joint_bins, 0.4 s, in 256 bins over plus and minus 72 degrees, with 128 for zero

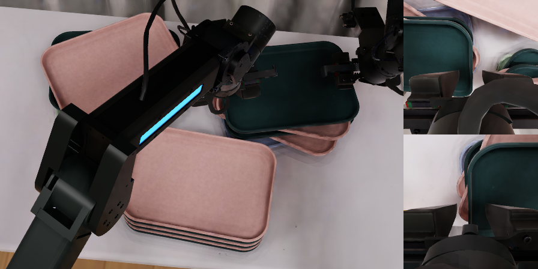R joints -8 135 104 -42 -10 -14, 519 -282 83, 32 14 -94, -15 98 10, 39. L joints -36 148 129 -51 -10 -43, 487 -55 85, 35 -5 -93, -15 98 -11, 39. Camera 0 1 898, 44 -2 -90, 1 -100 3

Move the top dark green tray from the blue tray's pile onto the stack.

128 128 128 128 128 128 121 128 128 128 128 128 128 121
